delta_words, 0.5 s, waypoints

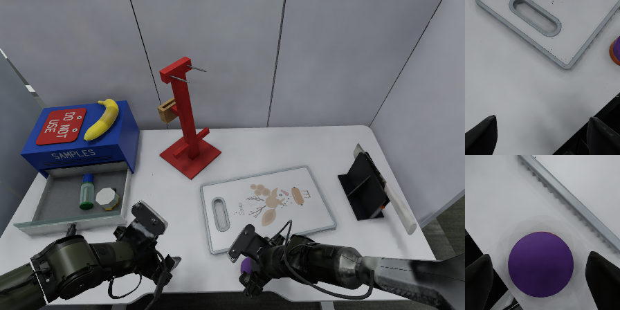R 38 651 181, -32 92 21, 55 0 83, 69. L -154 547 183, 32 87 38, 76 0 -64, 69. Camera 699, -1 78 63, 100 2 0

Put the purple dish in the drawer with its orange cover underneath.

R right 141 up 90 away 28 tipaway 4 cw 11 tipleft 7 open 1 L right 112 down 43 near 2 tipnear 12 cw 16 tipleft 15 open 1
